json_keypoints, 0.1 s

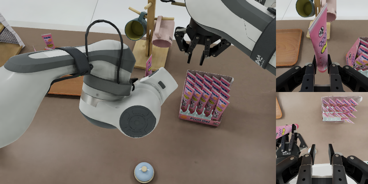R 469 -93 356, 0 2 -100, -11 -99 -2, 30. L 495 33 208, 78 0 -63, -1 -100 -1, 24. Camera 2 2 851, 57 7 -82, 12 -99 -1
{"right": {"points": [468.6, -95.4, 475.8, 471.4, -67.8, 356.4, 465.8, -117.5, 355.3]}, "left": {"points": [401.8, 33.5, 283.7, 494.9, 11.1, 208.1, 495.3, 55.2, 208.5]}}

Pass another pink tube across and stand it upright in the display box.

{"right": {"points": [466.3, -69.8, 492.7, 473.1, -45.5, 372.7, 459.9, -94.0, 372.7]}, "left": {"points": [383.5, 8.7, 297.6, 476.0, -10.9, 223.1, 477.9, 9.0, 222.9]}}
